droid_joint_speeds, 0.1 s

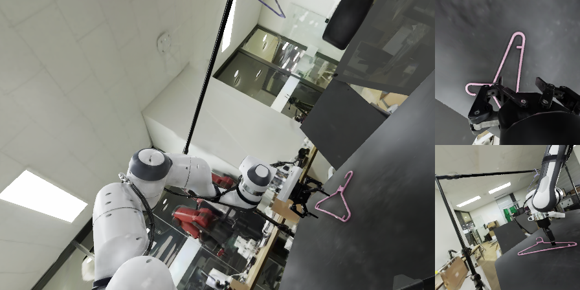R joints 15 40 -1 -106 0 148 -36, 628 152 52, 3 -2 -100, -76 65 -3, 88. Camera -57 -547 340, 69 70 19, 47 -24 -85

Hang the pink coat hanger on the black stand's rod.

[-0.03, 0.08, 0.03, 0.05, 0.04, 0.00, -0.05, 0.00]
